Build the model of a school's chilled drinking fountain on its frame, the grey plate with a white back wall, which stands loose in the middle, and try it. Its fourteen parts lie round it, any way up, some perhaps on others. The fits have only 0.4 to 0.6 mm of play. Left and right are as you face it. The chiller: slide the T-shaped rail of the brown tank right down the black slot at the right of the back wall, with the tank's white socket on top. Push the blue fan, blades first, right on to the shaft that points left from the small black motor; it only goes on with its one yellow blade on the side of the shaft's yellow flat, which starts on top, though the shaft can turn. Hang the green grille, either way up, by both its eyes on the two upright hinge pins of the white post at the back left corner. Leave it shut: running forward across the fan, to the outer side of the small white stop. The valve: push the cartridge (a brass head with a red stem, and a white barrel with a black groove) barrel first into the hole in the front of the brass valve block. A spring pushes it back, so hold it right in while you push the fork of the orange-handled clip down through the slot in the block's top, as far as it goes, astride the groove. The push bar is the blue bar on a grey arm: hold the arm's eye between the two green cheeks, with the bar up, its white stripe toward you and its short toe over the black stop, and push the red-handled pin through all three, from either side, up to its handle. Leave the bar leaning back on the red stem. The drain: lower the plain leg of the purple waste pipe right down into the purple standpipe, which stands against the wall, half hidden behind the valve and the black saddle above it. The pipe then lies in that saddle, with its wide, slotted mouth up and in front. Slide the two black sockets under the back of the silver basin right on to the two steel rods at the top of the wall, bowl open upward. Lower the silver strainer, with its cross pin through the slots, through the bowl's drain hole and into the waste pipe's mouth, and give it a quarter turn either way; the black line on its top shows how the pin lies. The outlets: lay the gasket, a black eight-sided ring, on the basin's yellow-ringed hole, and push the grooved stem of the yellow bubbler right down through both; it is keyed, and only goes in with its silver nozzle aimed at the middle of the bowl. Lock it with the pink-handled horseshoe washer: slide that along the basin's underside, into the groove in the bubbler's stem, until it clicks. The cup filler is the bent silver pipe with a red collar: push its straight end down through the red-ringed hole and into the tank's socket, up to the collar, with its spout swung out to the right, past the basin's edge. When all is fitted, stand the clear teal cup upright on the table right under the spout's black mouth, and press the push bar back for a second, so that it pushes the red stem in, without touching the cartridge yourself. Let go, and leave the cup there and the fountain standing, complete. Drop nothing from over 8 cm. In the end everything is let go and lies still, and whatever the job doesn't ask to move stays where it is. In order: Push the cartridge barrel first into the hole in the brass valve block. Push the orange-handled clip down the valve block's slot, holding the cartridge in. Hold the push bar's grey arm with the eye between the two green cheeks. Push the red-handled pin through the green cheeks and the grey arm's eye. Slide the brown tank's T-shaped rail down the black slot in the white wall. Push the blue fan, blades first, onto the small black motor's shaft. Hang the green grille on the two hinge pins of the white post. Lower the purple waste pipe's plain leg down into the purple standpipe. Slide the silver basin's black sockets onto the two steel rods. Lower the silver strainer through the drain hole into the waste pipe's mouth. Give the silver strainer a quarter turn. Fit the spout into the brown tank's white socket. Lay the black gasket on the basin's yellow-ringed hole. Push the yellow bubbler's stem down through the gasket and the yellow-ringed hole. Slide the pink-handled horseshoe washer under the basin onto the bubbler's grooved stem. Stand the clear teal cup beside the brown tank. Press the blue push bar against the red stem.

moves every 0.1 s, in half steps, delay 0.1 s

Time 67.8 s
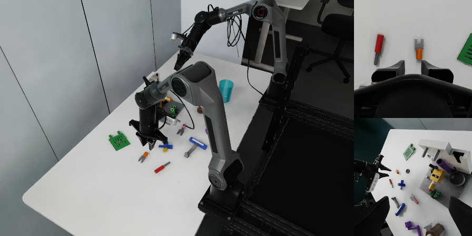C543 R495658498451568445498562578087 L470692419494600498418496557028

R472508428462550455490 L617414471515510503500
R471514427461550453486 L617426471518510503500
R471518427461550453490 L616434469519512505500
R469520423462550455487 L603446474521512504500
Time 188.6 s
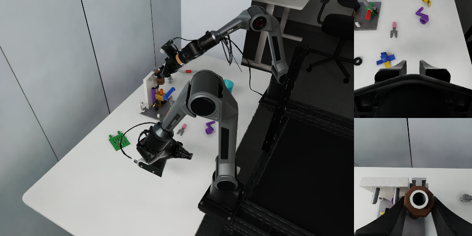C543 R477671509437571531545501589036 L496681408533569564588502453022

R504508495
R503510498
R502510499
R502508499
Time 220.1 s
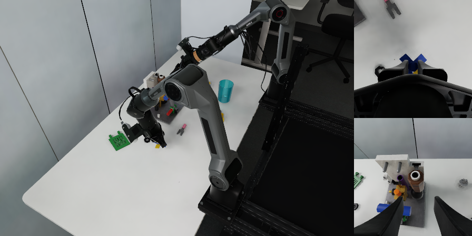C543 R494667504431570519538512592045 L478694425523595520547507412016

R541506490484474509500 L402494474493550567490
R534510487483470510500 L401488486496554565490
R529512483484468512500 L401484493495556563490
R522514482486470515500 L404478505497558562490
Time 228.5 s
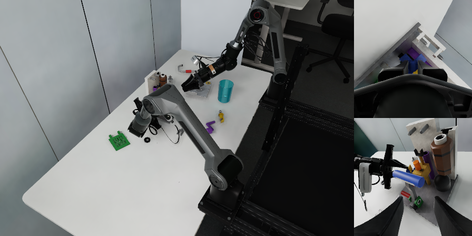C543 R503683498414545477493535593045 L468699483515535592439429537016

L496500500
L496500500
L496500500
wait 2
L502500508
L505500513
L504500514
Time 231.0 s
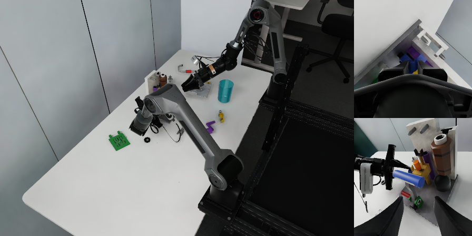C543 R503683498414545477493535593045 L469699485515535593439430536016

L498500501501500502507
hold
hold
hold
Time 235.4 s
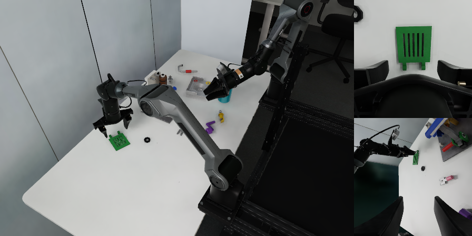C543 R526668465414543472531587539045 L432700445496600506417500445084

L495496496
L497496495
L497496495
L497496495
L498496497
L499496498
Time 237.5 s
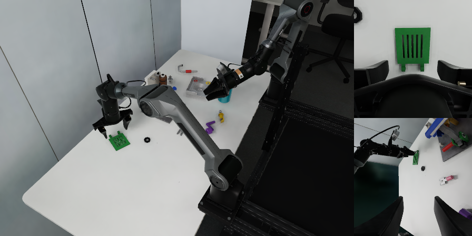C543 R526668465414543472531587539045 L432701444497600506417500444084

L498538504
L495532503
L498532504
L497532502
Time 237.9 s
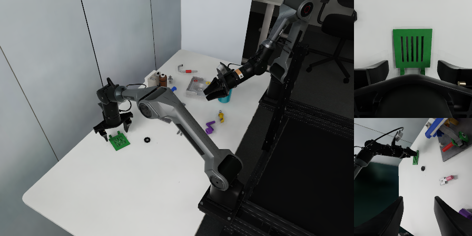C543 R526668465414543472531587539045 L432705444497600505417500444084

L498530504
L499532503
L499528503
L497522502
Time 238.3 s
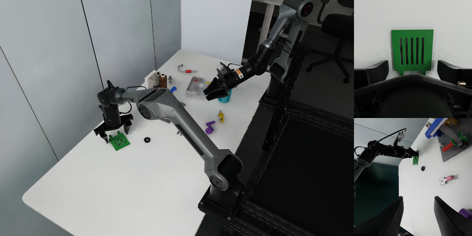C543 R526668465414543472531587539045 L432708444497600505417500444084

L498518501
L498516501501500502460
L498514501501500502460
L500514500501500502460
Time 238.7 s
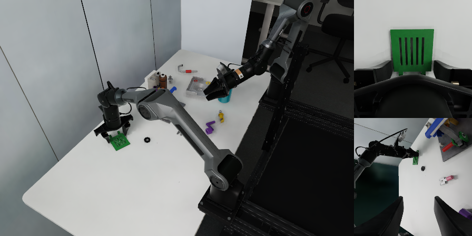C543 R526668465414543472531587539045 L431709444496600506417500444068

L502514499500500500460
L503514498499500498460
L506514494498500497470
L506512494498500497484
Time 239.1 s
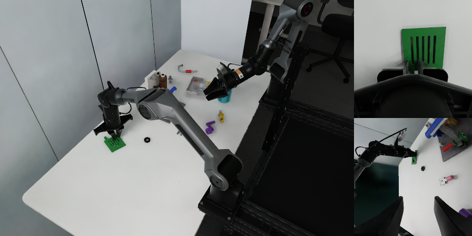C543 R526668465414543472531587539045 L431709445495600507417500444008

L506512494
L506512494
L504512495
L504510495
L504510495
L504510495
L504508495
L504508495
L502508496
L502508496
L504508495
L504508495
L502508496
L504508495
L504508495
L502508496
L502504499500500500540
L501500502500500500540
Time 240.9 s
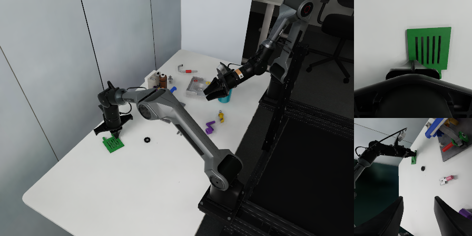C543 R526668465414543472531587539045 L430709445495600507417500444005

L504460500500500500540
L512420500499502498540
L509424499499502498540
L500430507502502503525
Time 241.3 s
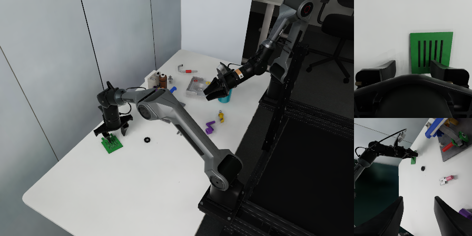C543 R526668465414543472531587539045 L432708443498600505418501443067

L488438516507502508509
L485442518508502509500
L485444518508500509500
L485444518508500509500
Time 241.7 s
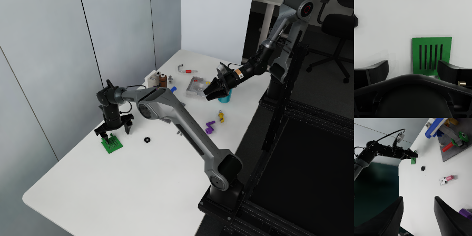C543 R526668465414543472531587539045 L433706443499600504418501443084

L486452515507500508500
L490470511504500507500
L498488504
hold
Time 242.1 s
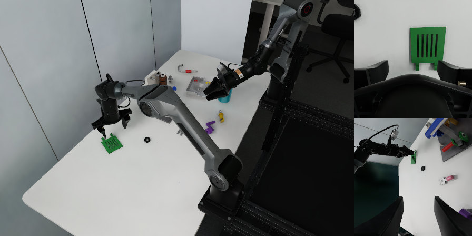C543 R526668465414543472531587539045 L431699444495600507418500443084

L502504499
L503506498
L503504498
L502504499
hold
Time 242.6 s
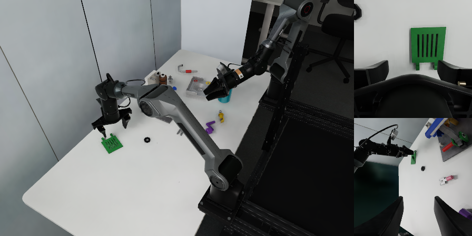C543 R526668465414543472531587539045 L431699444495600507418500443084

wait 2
L487498478499498498500
L476494456
L474500452499496498500
L473506453
L481506472
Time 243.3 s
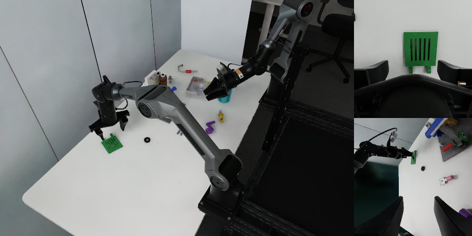C543 R526668465414543472531587539045 L429700440496600506419500442084

L489504485
L495500496
hold
L496500498
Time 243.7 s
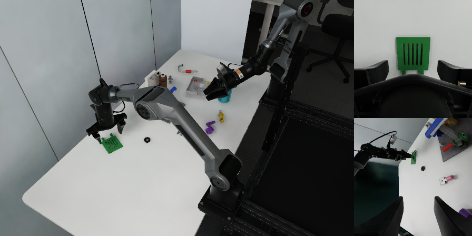C543 R526668465414543472531587539045 L427700437496600505419500441084

L496500500
L496500500
L497498502
hold
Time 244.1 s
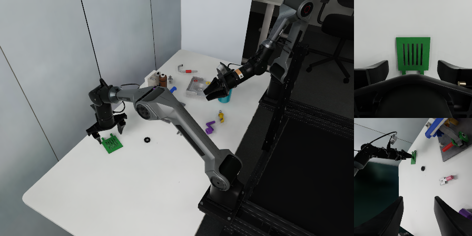C543 R526668465414543472531587539045 L427700437496600506419500442084

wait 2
L497516502
L497530502
L498538504
L500536500
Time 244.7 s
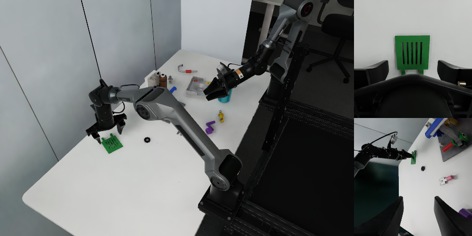C543 R526668465414543472531587539045 L426702437495600506419500442084

L502534499
L503532501
L503530501
L503528501
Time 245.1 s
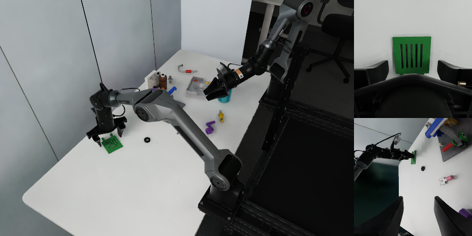C543 R526668465414543472531587539045 L426706437495600506419500442084

L502526499
L503526501
L503524501
L504518500
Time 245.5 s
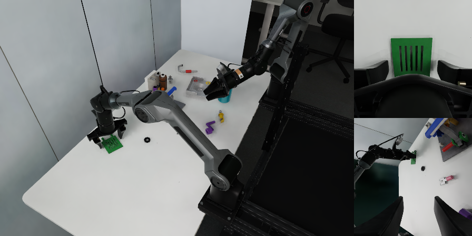C543 R526668465414543472531587539045 L426709438495600506419500442084

L503514498
L504510500499500498460
L504510500499500498460
L506512499499500498460
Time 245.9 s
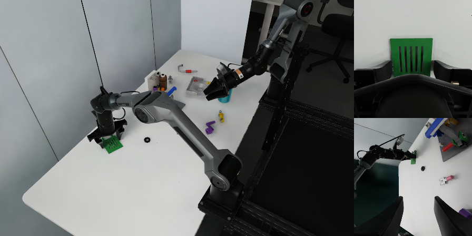C543 R526668465414543472531587539045 L426709438495600506419500442068

L505512497499498498460
L503510498499498498460
L503510498499500498460
L503510498
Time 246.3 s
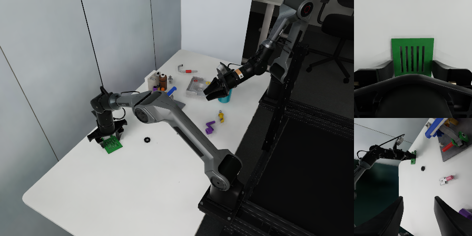C543 R526668465414543472531587539045 L426709438495600507419500442065

L503508498
L503508498
L503508498
L502508496
L503508498
L503506498
L503506498
L503508498
L503506498
L502506499
L503506498
L503506498
R488498491501502502500 L500482500
R475496480500504504500 L498458501500500500490
R462492471500508507491 L505448501
R455488466502510511491 L512436505502500499490
R458490464503514512484 L535420517507496496490
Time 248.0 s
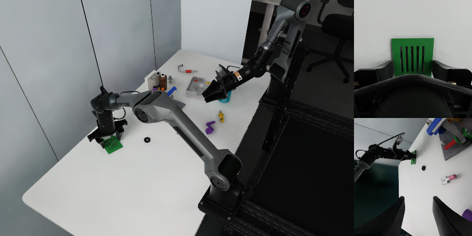C543 R523668461414543473531587538039 L427709437496600506419500442065

R461496465504516511488 L556410528513492495490
R466500466507518508489 L585406543517484490490
R471502466508518507494 L604408551521480485490
R478502471507514505500 L616412555523476484490
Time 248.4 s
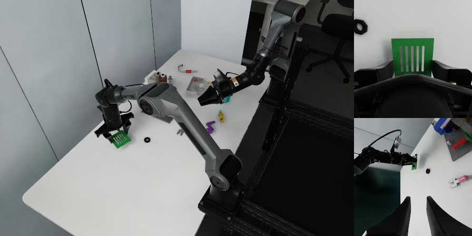C543 R518669455410540481531587538022 L438700439502600509422508437065

R483502475507510505500 L621414557525474483490
R487500486505506504500 L625416555524470481490
R490498492502504503500 L629416554524468477490
R491496496 L633418550522466473490
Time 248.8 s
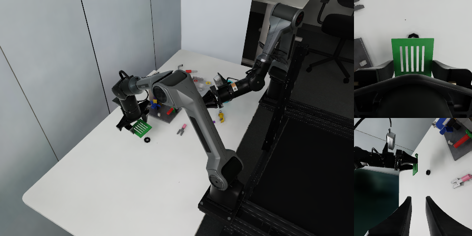C543 R517670451409540487533586539020 L459692446512597519435523428065

R492494498 L637420548521464472490
R492494498 L634422540518464471490
R494494497 L630426535516464472490
R494496497 L610432526513468474490
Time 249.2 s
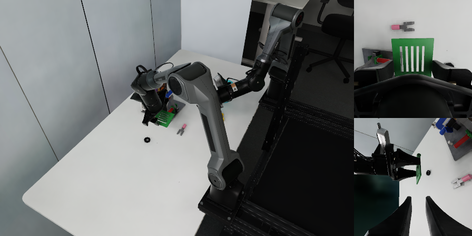C543 R516670451409540488532587538020 L482684451523593529456537418065

R496498498 L595438521512472477490
L571446514510478482490
L554454510509484488490
L529460511509492495490
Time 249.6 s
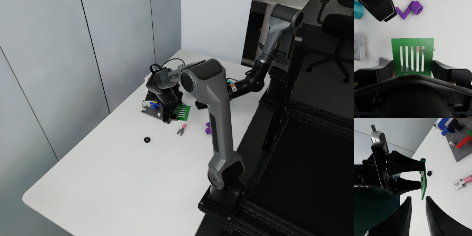C543 R516669451409539488532587538020 L498679452530588535475543413065

L513464511509496499490
L503468512508500502490
L500468512506500503490
L500468512506500503490
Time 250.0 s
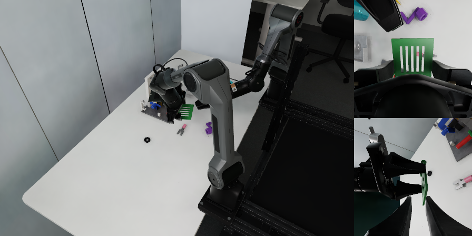C543 R516669451409539488532587539020 L500678452531588537478544413065

L500468512506502503490
L499474510506502503490
L498482508
L500490504
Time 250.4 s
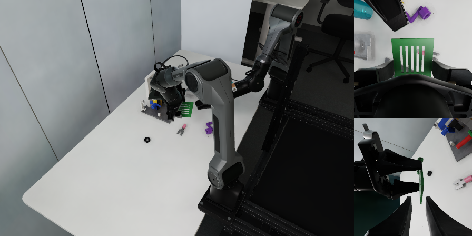C543 R516669451409539488532587539020 L500675453530587539478546414065

L501494502
hold
hold
hold
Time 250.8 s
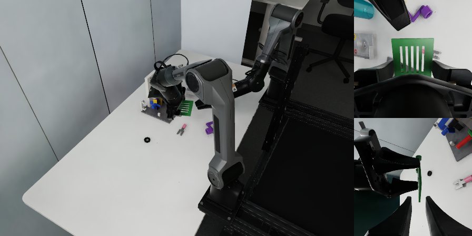C543 R516669451409539488532587539020 L500674453529587540478547414065

hold
hold
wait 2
R488506500
R478512499
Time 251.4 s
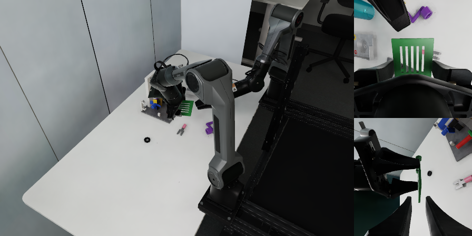C543 R516669451409539488532587539020 L500674453530587540478547414065

R473512497
R478508499
R481504499
R481504499
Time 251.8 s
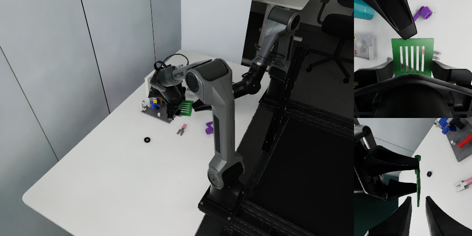C543 R512671450409539488532586539020 L500674453530587540478547414065

R481504499
R484504500
R486506499
R483506498
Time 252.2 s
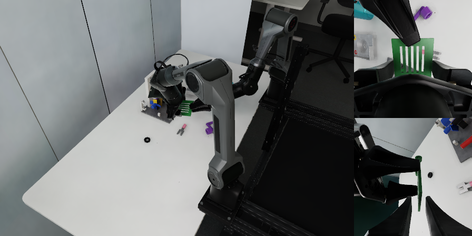C543 R510672450409539488532586539020 L500674453530587540478547414065

R486506499
R491502501
hold
R498502501500498500480
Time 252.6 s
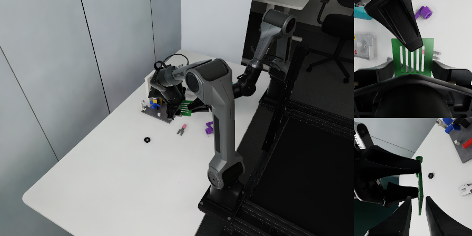C543 R508673450408538488531587539020 L500674453530587540478547414065

R498502501499498498480
R498502501499500498494
hold
hold
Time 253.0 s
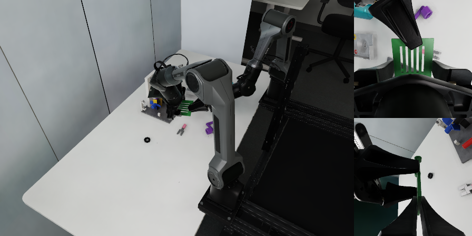C543 R508673450409539488531586539004 L500674453529587540478547414065

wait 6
L503502501500500500514
L500502500500500500513
L500500500500500500511
hold
